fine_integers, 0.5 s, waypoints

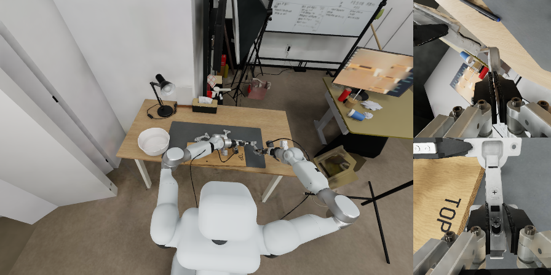R 624 -290 99, 52 47 -71, 36 -88 -31, 16. L 680 -236 114, 36 -87 -32, 63 49 -61, 2. Camera -124 51 1162, 62 3 -79, 7 -100 2
62423,-29045,9871,-25480,-3480,-8738,1597,67966,-23623,11408,5041,20528,-12172,191

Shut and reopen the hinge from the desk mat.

62478,-29045,9897,-25465,-3480,-8801,0,68676,-23094,10715,-248,22450,-14945,0
